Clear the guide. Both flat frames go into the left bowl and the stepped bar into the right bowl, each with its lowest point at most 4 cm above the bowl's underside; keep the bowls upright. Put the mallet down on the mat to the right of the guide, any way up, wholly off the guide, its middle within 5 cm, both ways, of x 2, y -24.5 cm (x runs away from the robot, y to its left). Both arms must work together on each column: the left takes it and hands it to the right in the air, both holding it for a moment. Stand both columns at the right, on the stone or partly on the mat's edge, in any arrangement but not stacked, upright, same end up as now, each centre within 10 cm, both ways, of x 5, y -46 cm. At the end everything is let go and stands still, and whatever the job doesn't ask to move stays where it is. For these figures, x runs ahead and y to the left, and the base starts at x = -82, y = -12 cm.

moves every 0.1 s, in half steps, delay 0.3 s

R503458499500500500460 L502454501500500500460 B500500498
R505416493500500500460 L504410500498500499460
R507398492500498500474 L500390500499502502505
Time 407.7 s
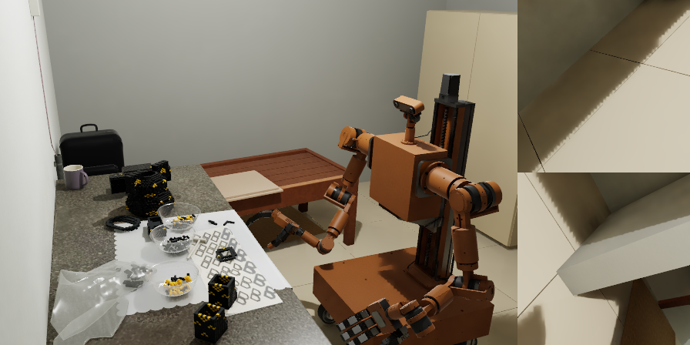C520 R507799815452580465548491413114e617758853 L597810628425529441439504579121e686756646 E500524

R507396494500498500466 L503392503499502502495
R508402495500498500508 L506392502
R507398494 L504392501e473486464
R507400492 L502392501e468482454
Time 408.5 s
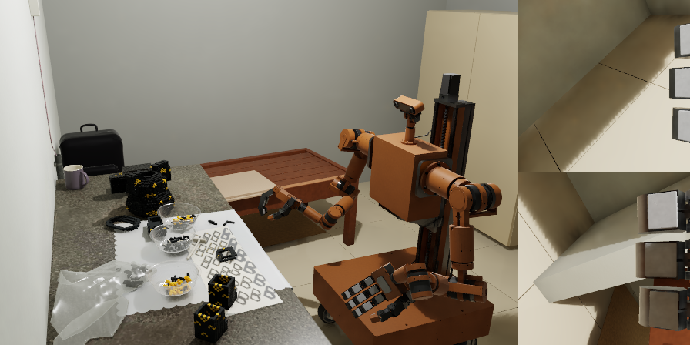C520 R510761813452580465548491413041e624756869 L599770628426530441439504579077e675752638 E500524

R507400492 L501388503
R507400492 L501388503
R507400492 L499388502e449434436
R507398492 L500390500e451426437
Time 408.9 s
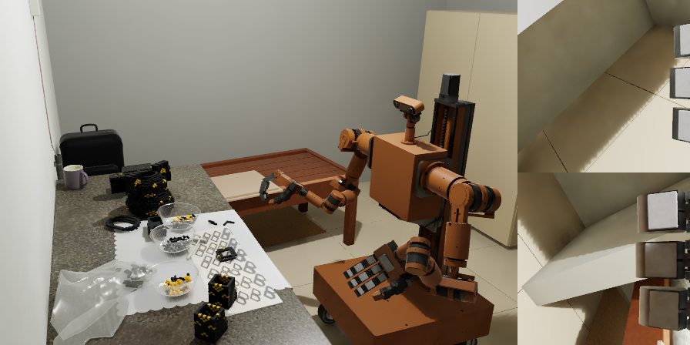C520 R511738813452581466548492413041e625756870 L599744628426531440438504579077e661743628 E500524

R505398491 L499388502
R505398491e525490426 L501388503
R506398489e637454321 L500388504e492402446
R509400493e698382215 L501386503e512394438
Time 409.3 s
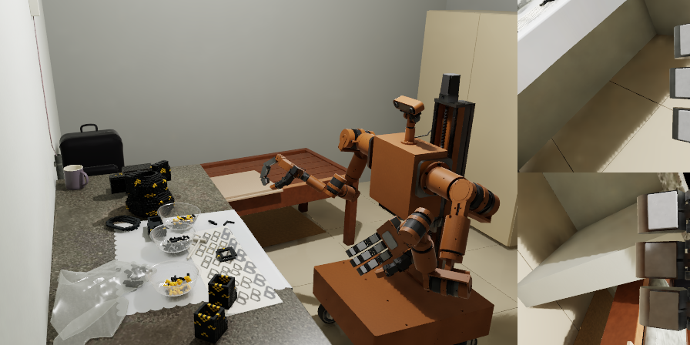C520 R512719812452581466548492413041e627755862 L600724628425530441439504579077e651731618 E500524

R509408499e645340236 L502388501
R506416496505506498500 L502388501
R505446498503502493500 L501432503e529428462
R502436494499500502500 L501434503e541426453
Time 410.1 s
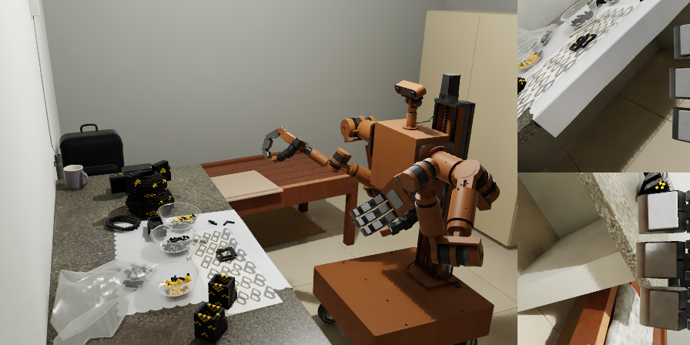C520 R514683811449579466547492412041e654725814 L600683629424528442440503580077e650693601 E500525

R503452497500500500500 L504456500
R503474499500496494500 L497478501
R504454495501498498500 L502456501
R503452497499498497500 L502454501e525442486
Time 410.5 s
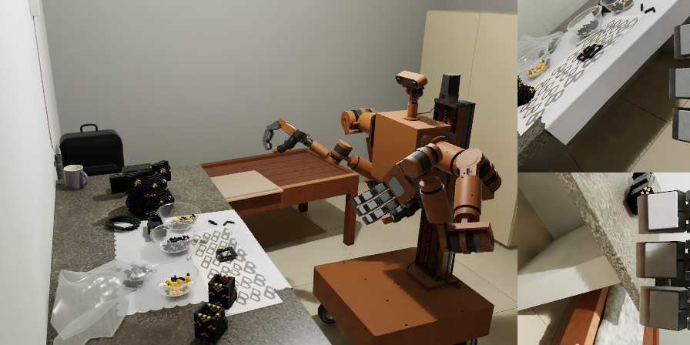C520 R514674811449579466546492412041e654716814 L601674629424529441440504580077e653682597 E500525

R502436494500500500500 L501432503e518424479
R503452497501498496500 L504458500
R503476499 L499478502
R503492499
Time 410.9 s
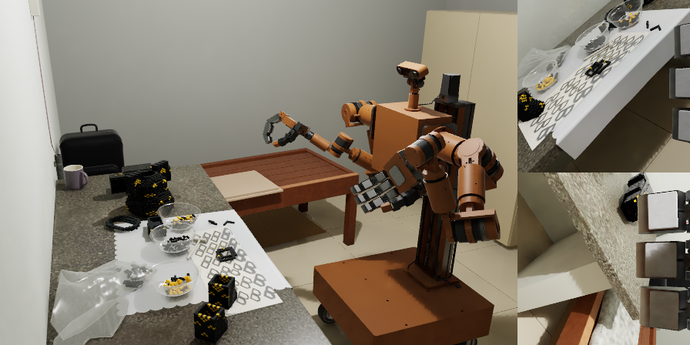C520 R515665811450580467546492412041e656706815 L602665629425530441439505579077e656672596 E500525

R501496498e499502497
Re497510497
Re497510497
Re496510499
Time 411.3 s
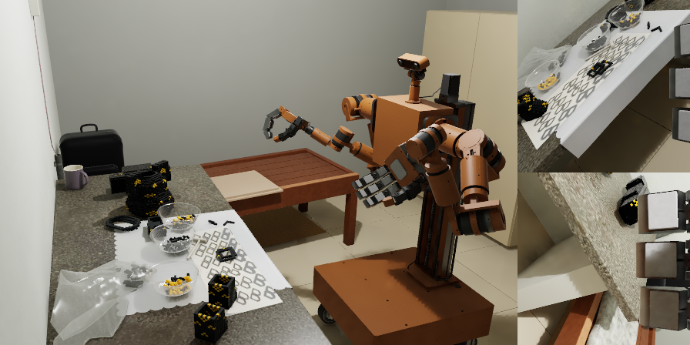C520 R515661810451580465548492413041e657699815 L601661629424529441440504580077e658667595 E500525

Re496510499
Re498508493
Re500508489
Re497502503
R495498502498506499500e489506502
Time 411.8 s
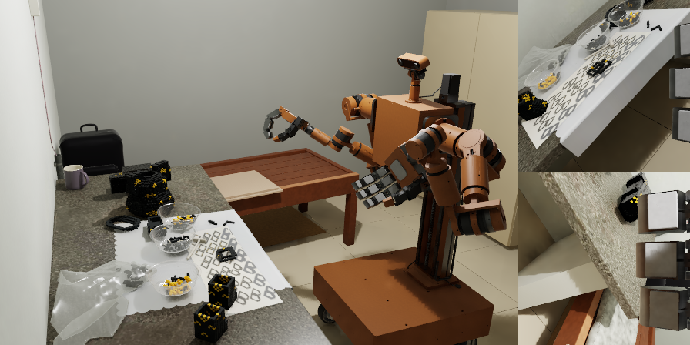C520 R515662811451581466547491412041e656700816 L601661629424529441440504580077e658667595 E500525

R488498504497510501500e477510500
R482496504496514500500e465512498
R478498507496518499500e455514496
R477500504495520496500e444516494
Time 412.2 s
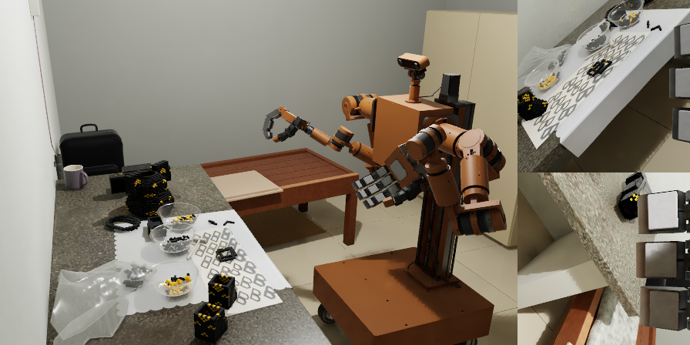C520 R514662811451580467545491411041e654700816 L601661629424529441440504580077e658667595 E500525

R477506504496524494500e436514494
R477512500495524490500e429512491
R480518501497526486500e422510491
R484524498496526482500e416506490
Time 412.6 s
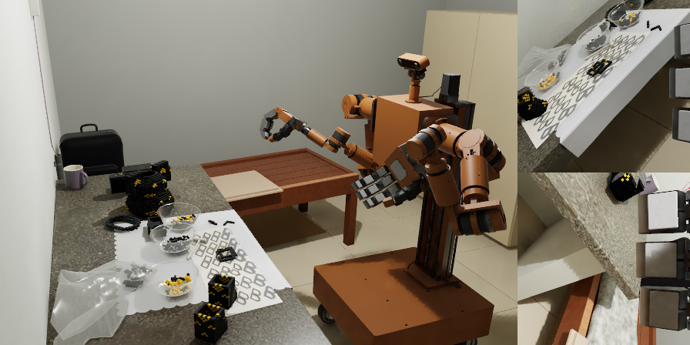C520 R509663813448581473530487405041e643703814 L601661629424529441440504580077e658667595 E500524

R489532496498526478500e414502490
R496536494498526476500e412496491
R501538496501526473500e412490491
R508538496503524469500e414486490
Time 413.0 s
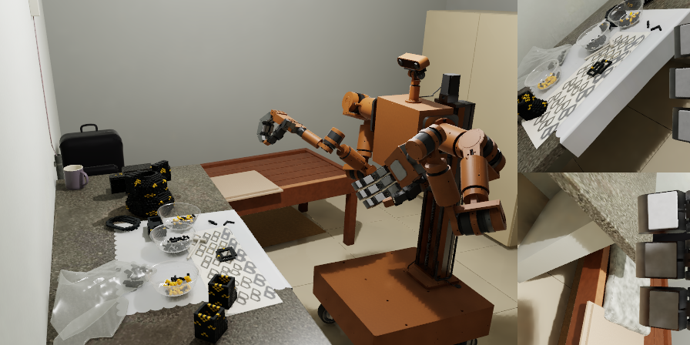C520 R506669813456588481508483402041e627705812 L601661629424529441440504580077e658667595 E500524

R514536497501522468500e418482491
R518534498500522470500e422478492
R522530499502522471500e428476493
R523526500501518473500e436474494
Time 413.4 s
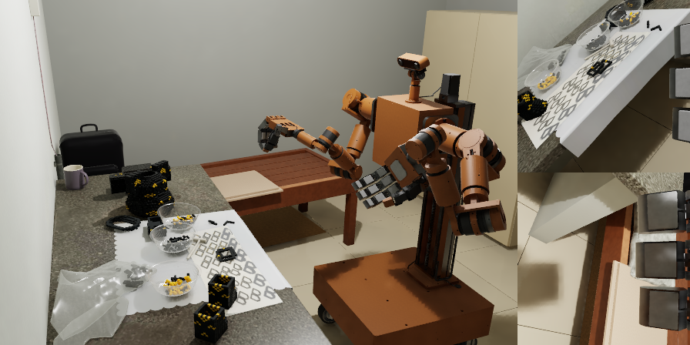C520 R508677812474596489487485402041e610702810 L601661629424529441440504580077e658667595 E500524

R523520500500516477500e446476495
R519514501501514479500e456478497
R515510499501510485500e469482497
R509506499499506491500e483490500
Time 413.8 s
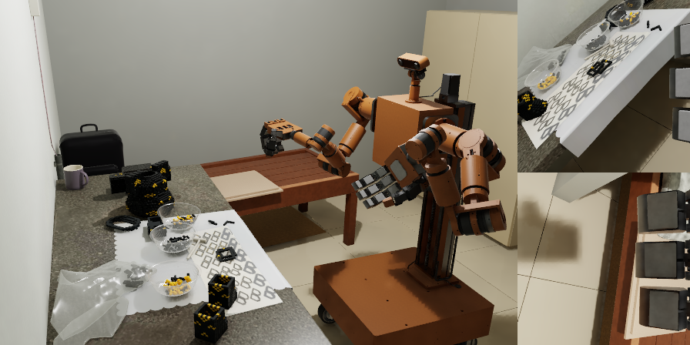C520 R513683812492599493471491405041e597698809 L601661629424529441440504580077e658667595 E500524

R504502501e493496502
hold
hold
hold
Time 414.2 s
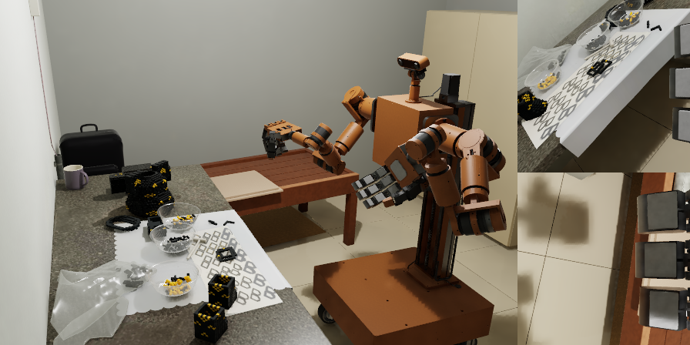C520 R515684812499600493466493406041e592696808 L601661629424529441440504580077e658667595 E500524

hold
L499498504e497498501
L494498515504500500500e497498501
L490496528511500498500e499500502
L485494539518500498500e499502504
L481492551522500498500e498504506
L479488563525500496500e498504506
